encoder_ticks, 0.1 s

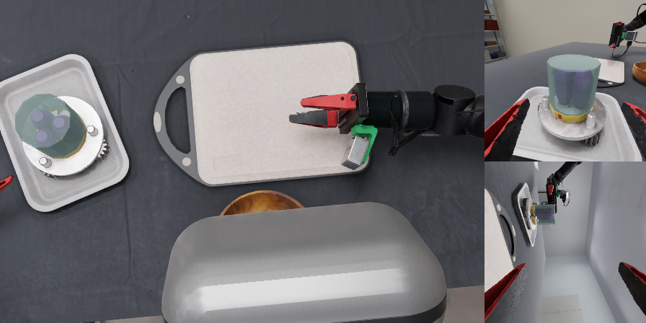R joints 2 132 -78 102 -35 130, 376 -82 155, 8 99 9, 0 -9 100, 91. L joints 6 110 -105 -108 66 143, 368 406 115, 42 -90 -7, -91 -42 0, 91. Camera 154 39 1038, 17 -2 -99, -12 -99 0
2071,3554,1165,3206,1650,3524,91,2117,3301,856,825,2798,3672,91

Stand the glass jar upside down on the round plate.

done
